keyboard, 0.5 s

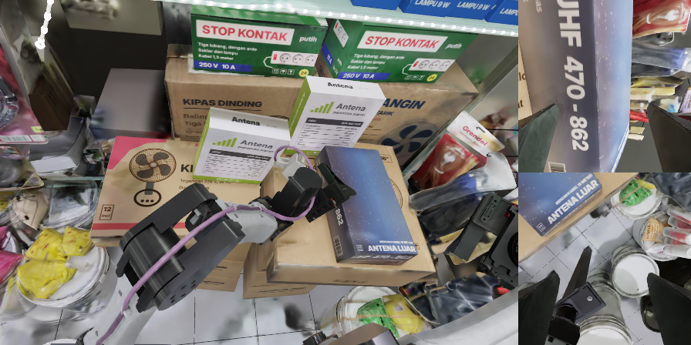R 414 392 139, 33 84 44, 83 -3 -56, 86. L 291 586 356, 76 31 57, 37 -93 0, 87. Camera 914, 12 81 57, 99 -15 0

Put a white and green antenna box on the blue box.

L> d2 r4 l1 x1
